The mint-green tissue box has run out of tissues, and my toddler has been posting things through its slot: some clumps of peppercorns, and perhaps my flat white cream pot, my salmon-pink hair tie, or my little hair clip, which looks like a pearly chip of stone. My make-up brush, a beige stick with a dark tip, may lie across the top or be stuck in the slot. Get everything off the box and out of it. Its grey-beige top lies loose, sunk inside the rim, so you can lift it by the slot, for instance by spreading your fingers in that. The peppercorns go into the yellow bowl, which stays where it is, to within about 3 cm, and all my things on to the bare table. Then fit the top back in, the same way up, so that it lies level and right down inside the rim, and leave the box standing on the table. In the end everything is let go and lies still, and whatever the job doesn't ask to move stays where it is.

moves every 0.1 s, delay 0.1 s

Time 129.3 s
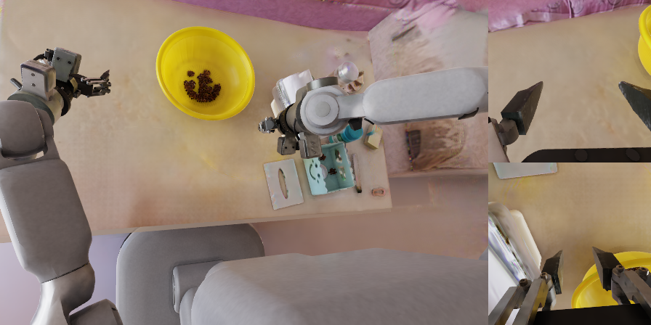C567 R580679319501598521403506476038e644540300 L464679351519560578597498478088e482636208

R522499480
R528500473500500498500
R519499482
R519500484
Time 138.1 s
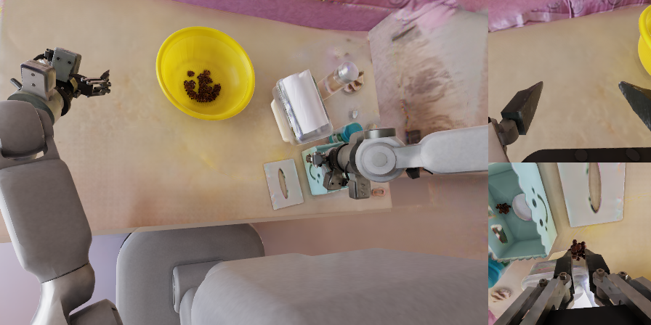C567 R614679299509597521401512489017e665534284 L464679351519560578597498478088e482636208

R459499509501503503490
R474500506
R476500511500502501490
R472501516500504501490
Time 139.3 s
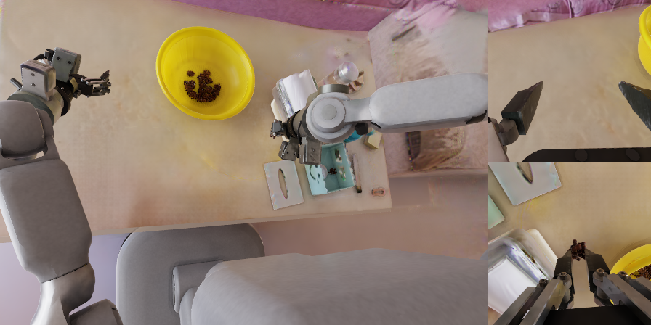C567 R586679317506598521400506503017e646541299 L464679351519560578597498478088e482636208

R474500531501503502490
R483501521
R483501520501502501490e483501507
R479501523500503501490e479502508
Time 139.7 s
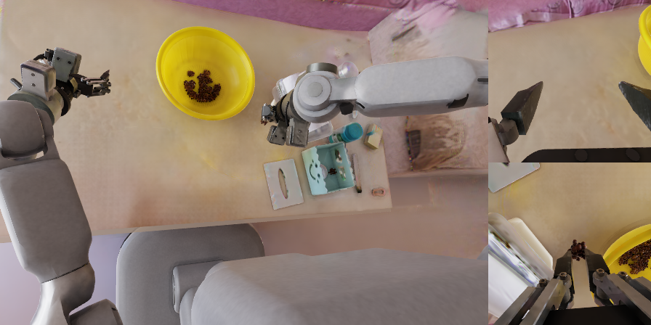C567 R579679326506598521400504506017e641543302 L464679351519560578597498478088e482636208

R474500531501503502490
R482500521
R483501520501503501490
R478501524500504501490
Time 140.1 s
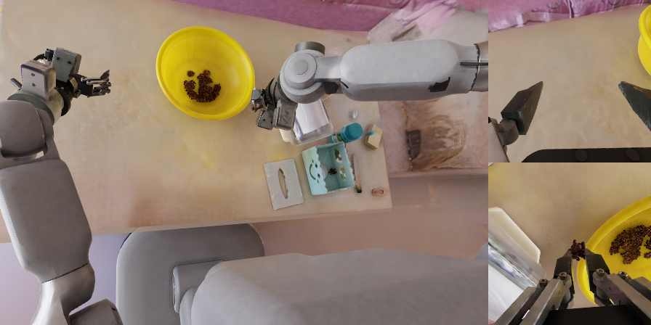C567 R573680336505598521401503510017e635544305 L464679351519560578597498478088e482636208

R473500530500503502490
R482500521
R483502520501503501490
R479505523500504501490
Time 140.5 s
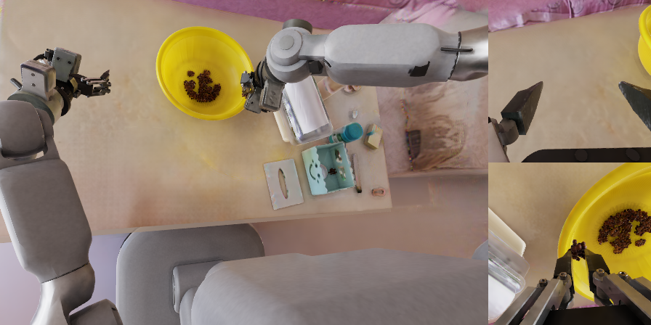C567 R565680346504598521401501515017e628547307 L464679351519560578597498478088e482636208

R474505529501504502490
R483503520501503501490
R485511516
R482519518500501501490
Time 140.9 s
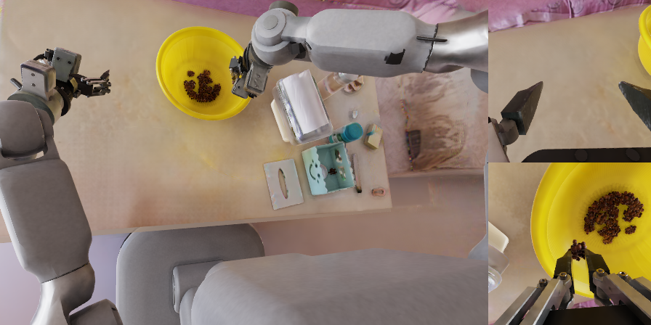C567 R558682356504598522402500519017e620552309 L464679351519560578597498478088e482636208

R479523522500502502490
R487515513
R492518507
R493523504
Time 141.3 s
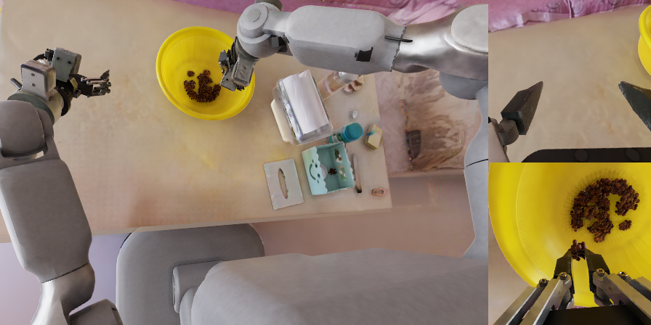C567 R554689362503598522402499521017e613558310 L464679351519560578597498478088e482636208

R494524502
R497520502
R497516502
R498513501
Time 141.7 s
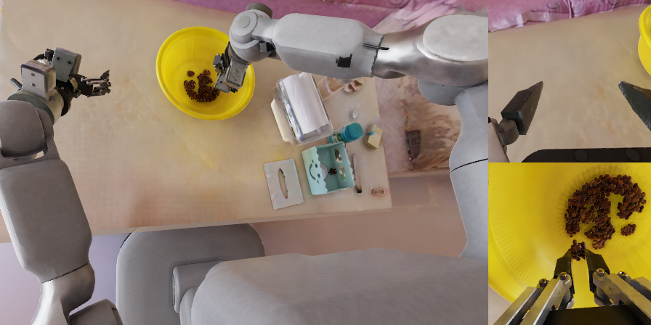C567 R552696363503598522402498521017e609564309 L464679351519560578597498478088e482636208

R498511500
R498510500
R498509499
R498509499
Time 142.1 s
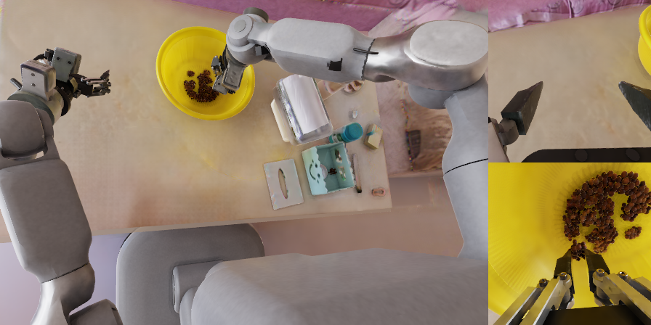C567 R552701364503598522402498521017e607567309 L464679351519560578597498478088e482636208

R498509499
R498507499
R498504499500500500522
R498502499500500500522
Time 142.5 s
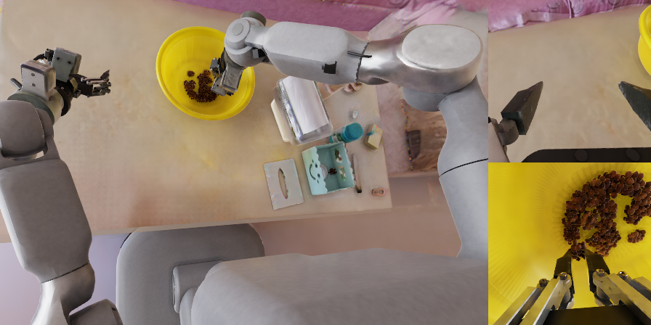C567 R551703364503598522402498521019e606569308 L464679351519560578597498478088e482636208

R498501499500500500517
R499501499500500500506
hold
hold
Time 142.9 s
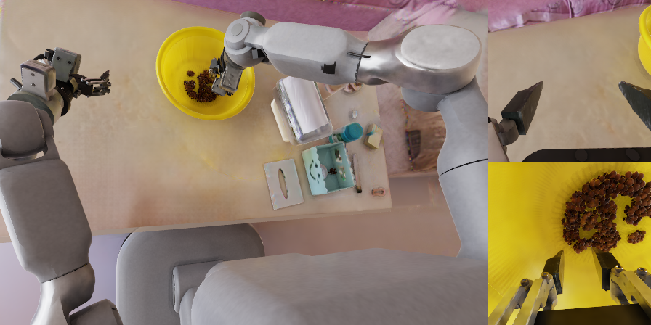C567 R551703364503598522402498521037e606568308 L464679351519560578597498478088e482636208

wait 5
R502485497500502500500
R505470494499505499500
R509456489499507500500
R513450485500508501500
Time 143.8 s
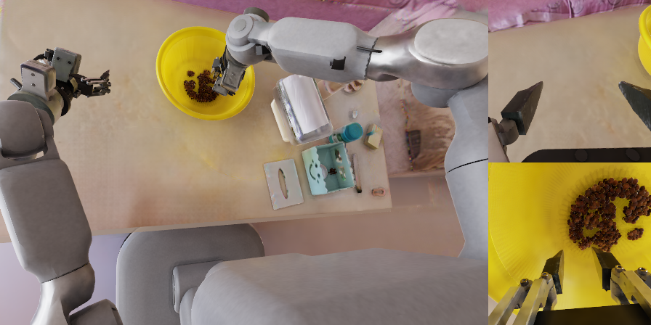C567 R553696361506598520404500526037e610564309 L464679351519560578597498478088e482636208

R517461478500508501500
R517473476500509500500
R518481473498509500500
R510488485499504501500
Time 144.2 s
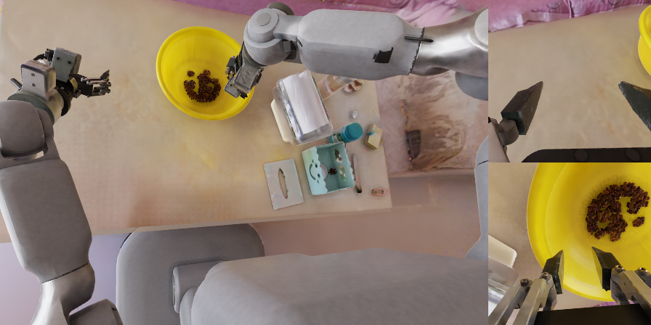C567 R560683352509598519408500539037e621554309 L464679351519560578597498478088e482636208

R513493485500504500500
R518495476500507500500
R523496470498508500500
R515498481499505500500
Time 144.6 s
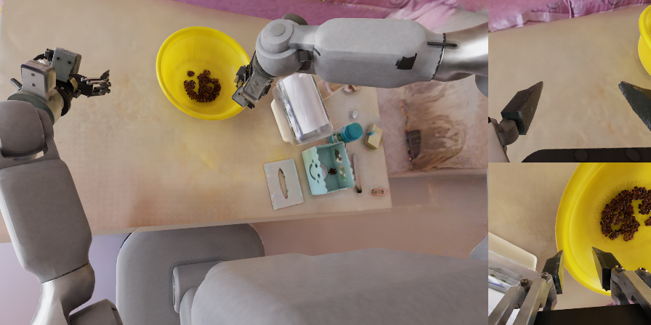C567 R568680342510598517413501549037e629551307 L464679351519560578597498478088e482636208

R515499482499504500500
R519498475499506500500e515491496
R524499471499508500500e519491494
R515498482500504499500
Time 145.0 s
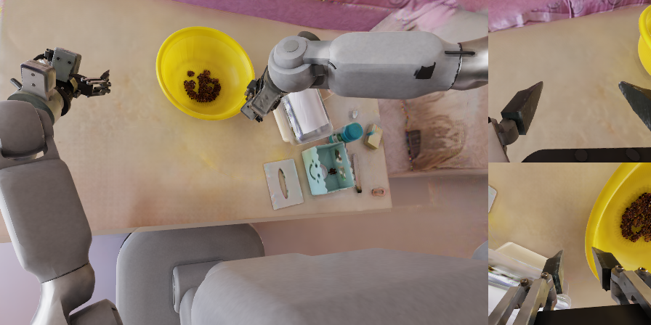C567 R574680333512598516417501556037e635549305 L464679351519560578597498478088e482636208

R516499481499505500500
R520498476499507500500
R524499470499508500500
R514499481499504500500
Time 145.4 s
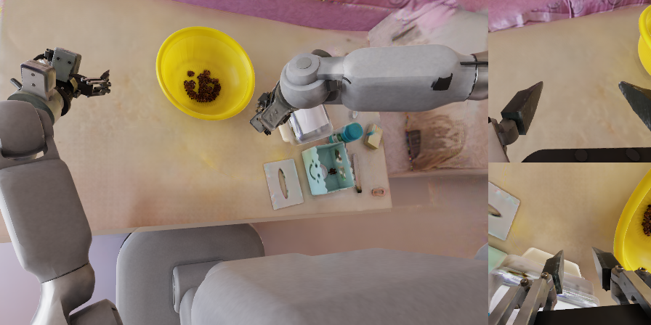C567 R581680325514598514422502563037e641549303 L464679351519560578597498478088e482636208

R515499481499504500500
R520498476499507500500
R524499469498508500500
R515500481499505500500
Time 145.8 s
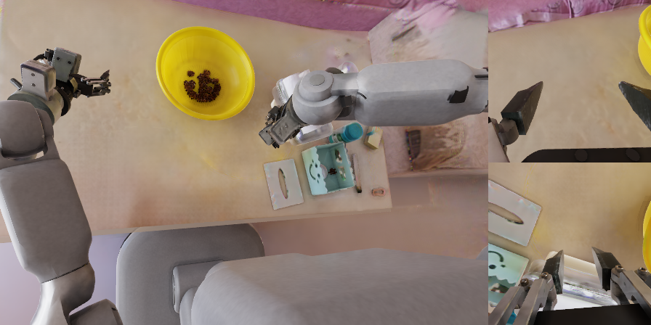C567 R588679316515598512428503569037e647548299 L464679351519560578597498478088e482636208

R517500482499505500500
R523500479499507500500e518496489
R529501474499509500500e522495486
R519499485500505499500
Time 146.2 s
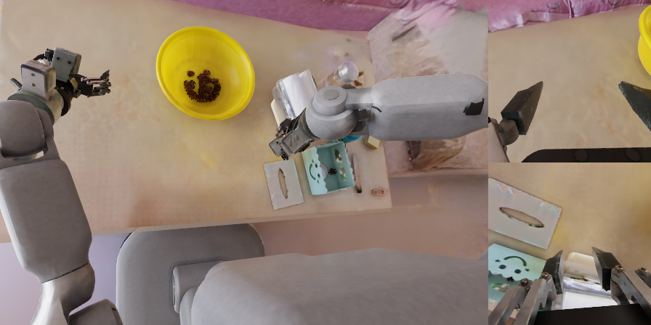C567 R596680308516598510434503575037e654548295 L464679351519560578597498478088e482636208

R521499487499505499500
R527499487500507500500
R536500484500509499500e506471493
R524499491500505498500e501480497
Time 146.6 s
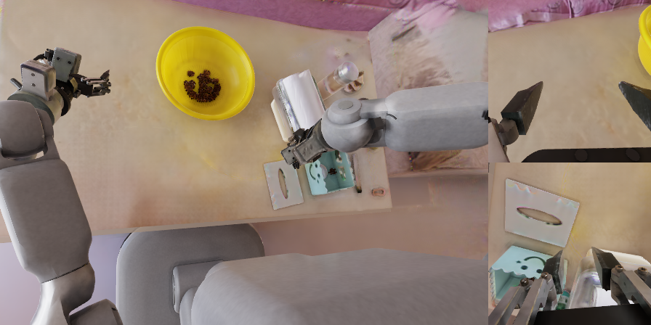C567 R605680301516598507442504582037e658542292 L464679351519560578597498478088e482636208

R526498496500503498500e513491489
R530499495500506500500e524495481
R537501490499508500500
R522500494499505500500
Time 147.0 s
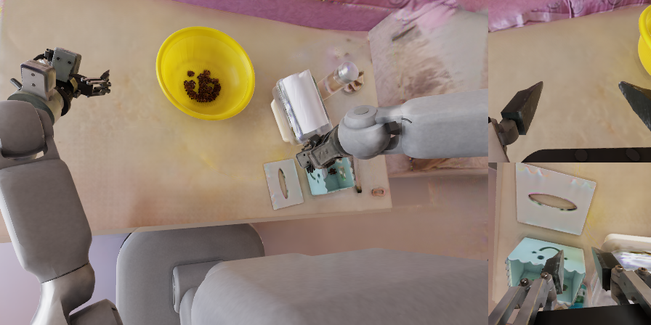C567 R616680298519598506449505586037e662537288 L464679351519560578597498478088e482636208

R523500498499505500500
R530501500500506500500
R539502500500507499500e516488481
R523501499500504500500e506489491
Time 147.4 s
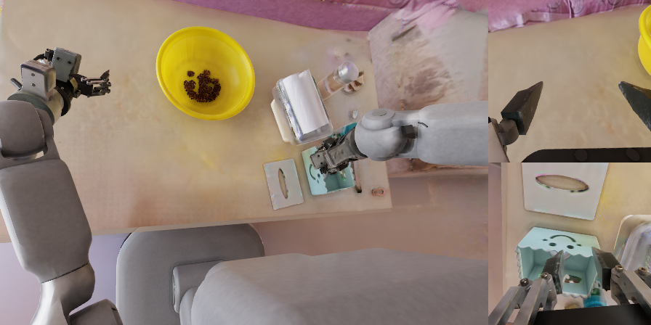C567 R629681296519598503456506590037e669534280 L464679351519560578597498478088e482636208

R525500502500505500500
R531501501499506500500
R539501502500508499500
R523500501500505500500
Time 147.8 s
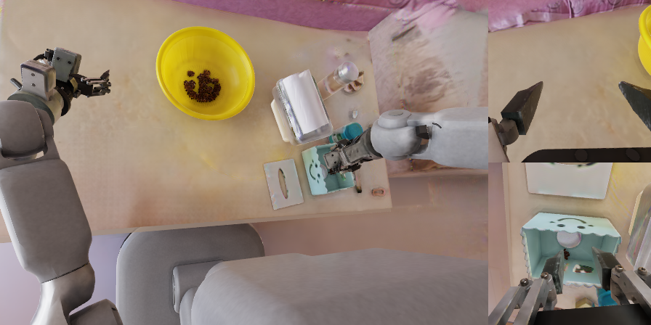C567 R639681296520598501461507592037e673532275 L464679351519560578597498478088e482636208

R523503501500505500500e505495492
R529507502500506500500e506497491
R538508501500508499500
R528518500500505500500
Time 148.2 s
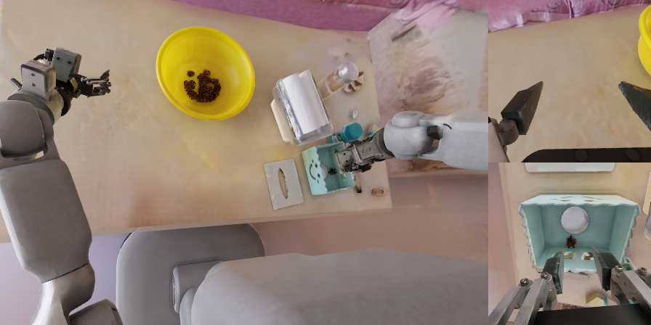C567 R650683296520598499469507595037e676531271 L464679351519560578597498478088e482636208

R517525500
R511525497
R508521498
R504513499
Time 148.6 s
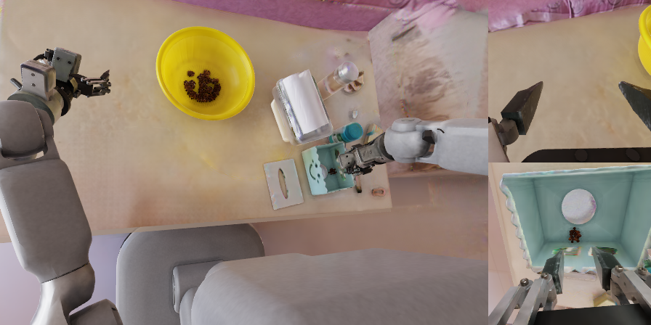C567 R658692295520598499472507596037e677536271 L464679351519560578597498478088e482636208

R502510500e494505509
R500511501e493504510
R502510499
R502509498
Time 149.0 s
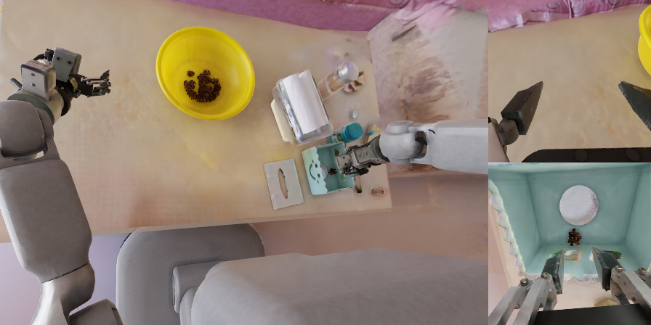C567 R659697295520598498472507596037e675539274 L464679351519560578597498478088e482636208

R500508500
R500507500
R499507500
R499507501
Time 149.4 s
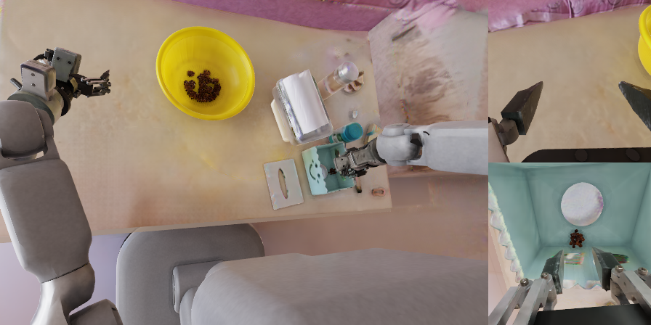C567 R660700295520598498472507596037e674540275 L464679351519560578597498478088e482636208

R499504501
hold
hold
R498500500
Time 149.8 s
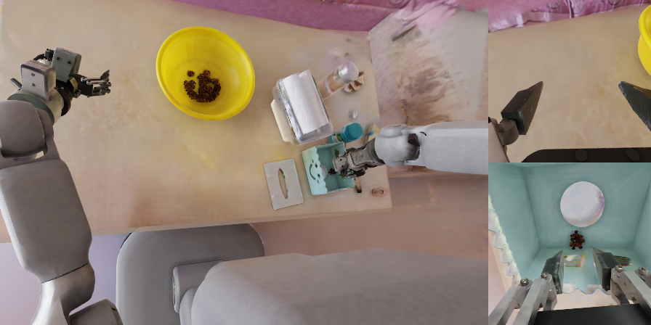C567 R660701295520598498472507596037e674542276 L464679351519560578597498478088e482636208

R498500500
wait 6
R502509500
R504518500500499500500
R506519499
R505516499
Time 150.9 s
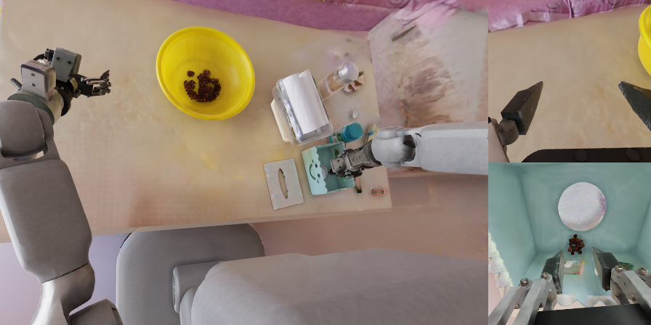C567 R660705295519598499471507595037e673544278 L464679351519560578597498478088e482636208

R503512500
R503509500
R502507501
R502506501
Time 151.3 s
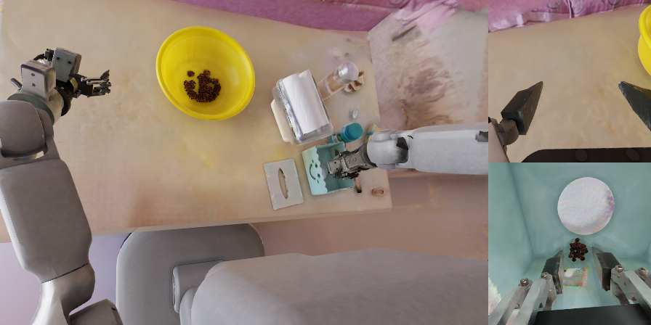C567 R661710295520598499471507595037e672548279 L464679351519560578597498478088e482636208

R501503501500500500462
R501501500500500500462
R501500501500500500474
R501500501500500500480
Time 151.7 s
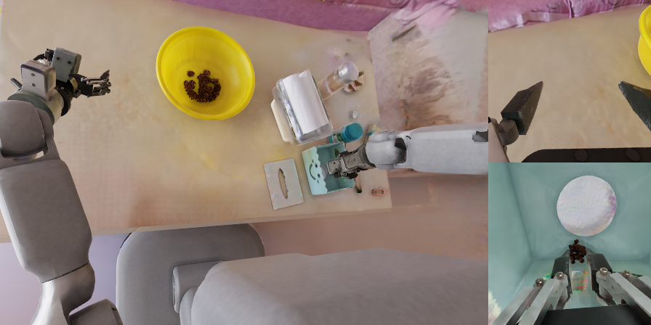C567 R661711295519598498471507595021e672549280 L464679351519560578597498478088e482636208

R501500501500500499480
R501500501500500499480
R498489501
R495478501
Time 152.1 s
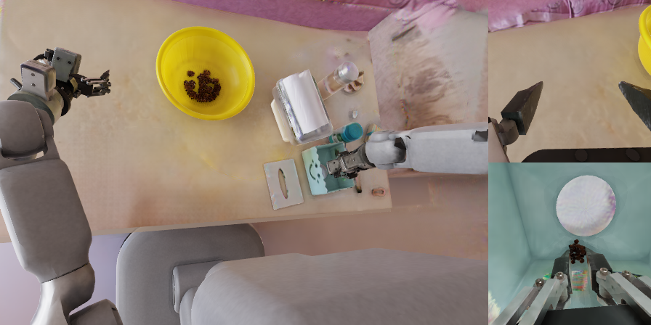C567 R661710295520598498471508595021e672548279 L464679351519560578597498478088e482636208

R492466502
R491460501
R489459503
R489459503e503467488
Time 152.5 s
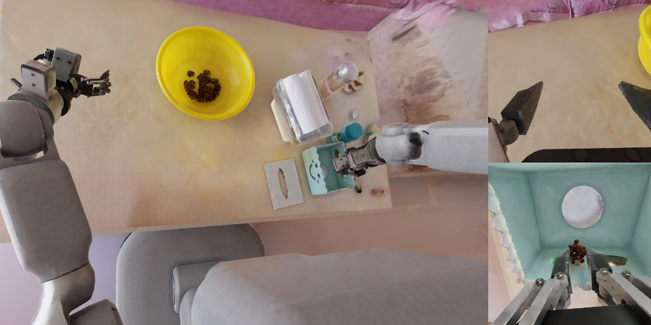C567 R658697295520598498471508595021e674539275 L464679351519560578597498478088e482636208

R491465503e501471490
R494471502
R497484502
R499494501
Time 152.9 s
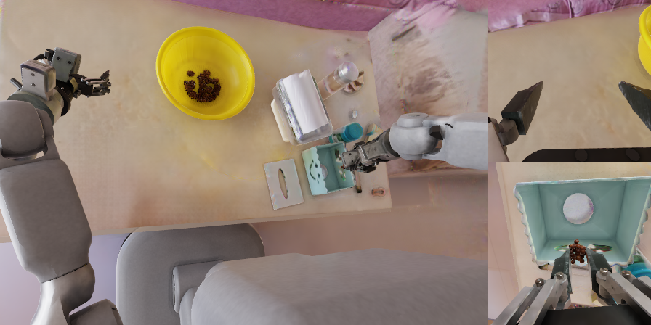C567 R655684296520598499471507595021e675529271 L464679351519560578597498478088e482636208

R501499499
R501500498
R502500499
hold
hold
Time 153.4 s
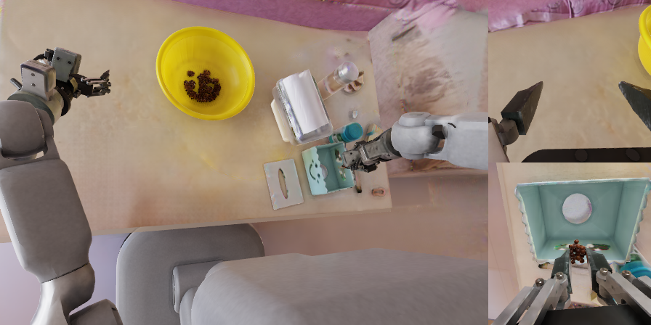C567 R655684296520598498471507595021e675528271 L464679351519560578597498478088e482636208

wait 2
R486494499500499502490
R472489499500498503490
R477492501
R475495502500498502490
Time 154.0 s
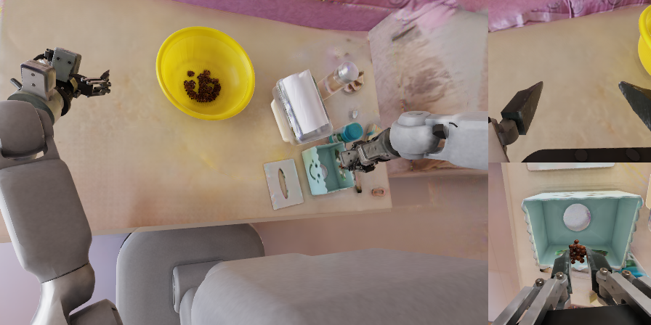C567 R649682295518598498470507595021e675528271 L464679351519560578597498478088e482636208

R469496500499499503490
R461496500499498504490
R462497500500498503490e482498521
R461498499500497503490e478498523
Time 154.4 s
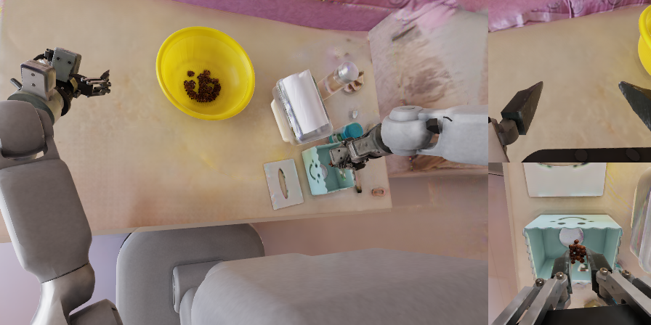C567 R637680296514599498469506595021e672528275 L464679351519560578597498478088e482636208

R462499499499497502490
R461500500499498503490
R460500502500497503490
R461500501499497503490e475500521
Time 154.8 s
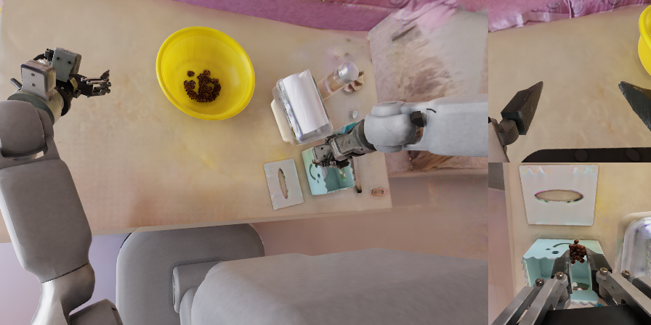C567 R622679296511599498466506594021e664528283 L464679351519560578597498478088e482636208

R461500504499498503490e471498522
R463500510500497503490
R463500511500497503490
R463500512500498503490
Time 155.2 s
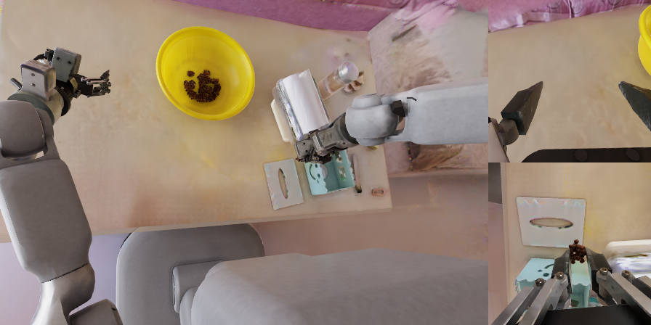C567 R607679299507600497464505593021e655529291 L464679351519560578597498478088e482636208

R464500515500498504490e469496518
R465501517499498504490e466494517
R470500522500497502490
R469500523500498503490
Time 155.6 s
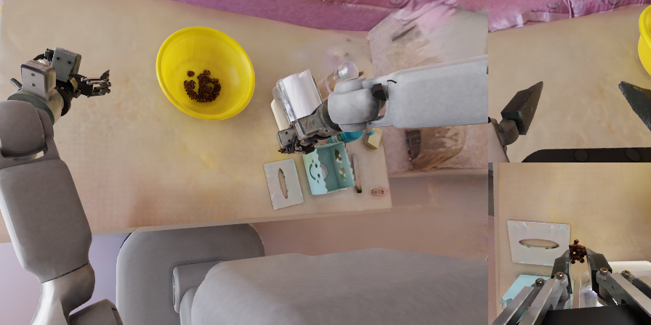C567 R594679305502600496461504592021e645528298 L464679351519560578597498478088e482636208

R467501522500498503490
R468501524500498503490e472500511
R468501524500498504490e472500510
R473501526500498503490
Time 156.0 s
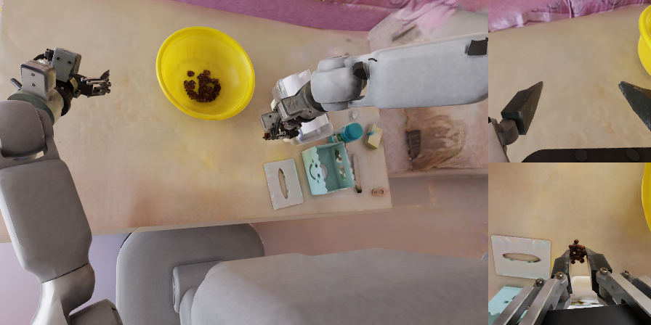C567 R582679314497600496459503591021e636530302 L464679351519560578597498478088e482636208

R472501526
R469501526500499503490
R468501525500498504490
R470502525500498503490
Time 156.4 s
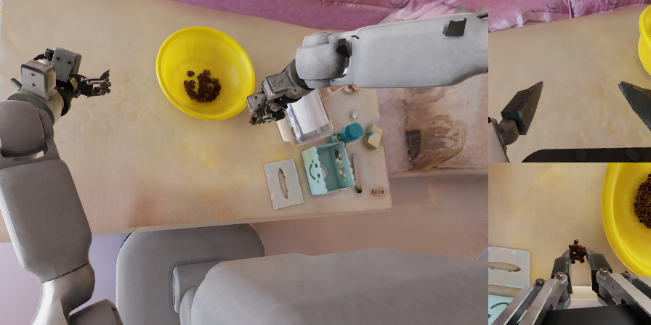C567 R571680324494600495457502590021e628532305 L464679351519560578597498478088e482636208

R469502525500499503490
R469501524500499504490
R469503524500498504490e488520505
R469506524499498504490e487525505
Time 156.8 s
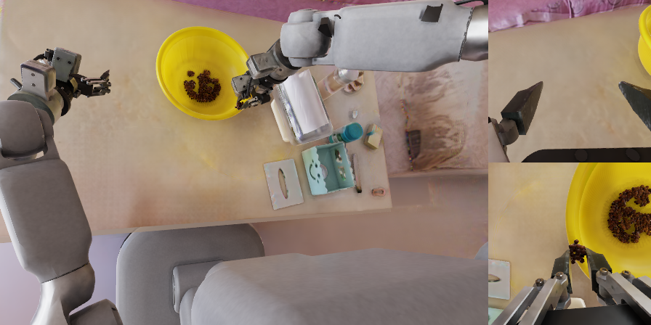C567 R561680335490599495455500589021e621536308 L464679351519560578597498478088e482636208

R468507523499499505490
R472515522500499503490
R475523519
R477526515e481536502
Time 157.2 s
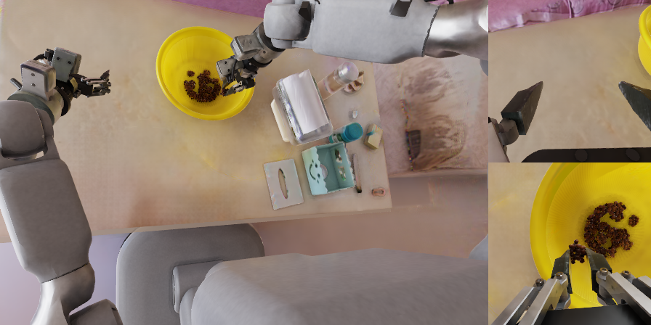C567 R550684344486599494453499589021e615546310 L464679351519560578597498478088e482636208

R484526510e488535500
R488525504
R492523501
R493518501
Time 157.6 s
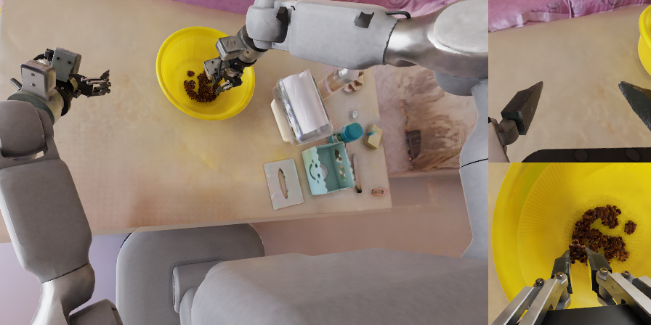C567 R546694349486599494453499588021e609557310 L464679351519560578597498478088e482636208

R495514501
R497512500
R498511499e500513498
R497509498e501513498
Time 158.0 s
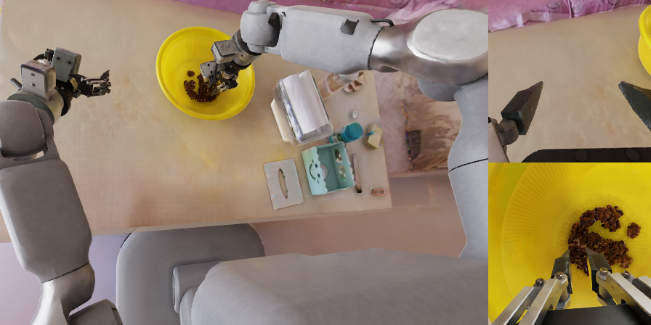C567 R545700350486599494453499588021e606563309 L464679351519560578597498478088e482636208

R495508498
R497508500
R497508499
R496506498
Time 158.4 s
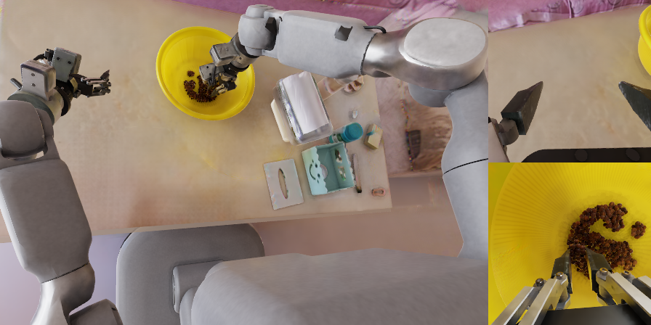C567 R545703350486599494454499589021e606566309 L464679351519560578597498478088e482636208

R497503498500499501520
R497501499500499501520
R498501498500500501516
R499501499500500500505
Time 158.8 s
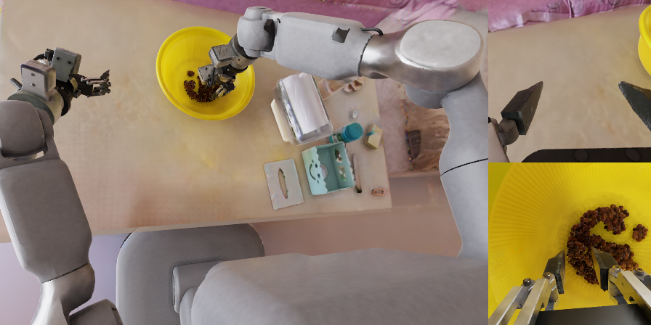C567 R544704350485599494453498588036e605567309 L464679351519560578597498478088e482636208

hold
hold
R498500499
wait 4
R503485497
R506469494
